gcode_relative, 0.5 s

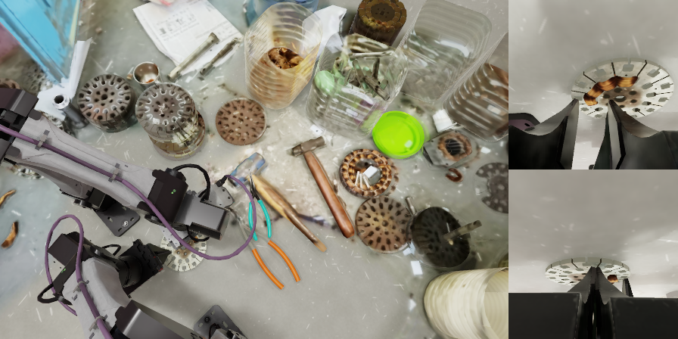R 18 23 16, 24 0 -97, 14 99 3, 0. L 71 38 21, 0 1 -100, -14 -99 -1, 31. Camera 114 -167 799, 23 24 -94, 72 -70 0

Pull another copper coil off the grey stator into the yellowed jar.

T2 G91 G1 X-1.4 Y4.5 Z-0.2 A0.3 B0.3 C0.0 S30.4
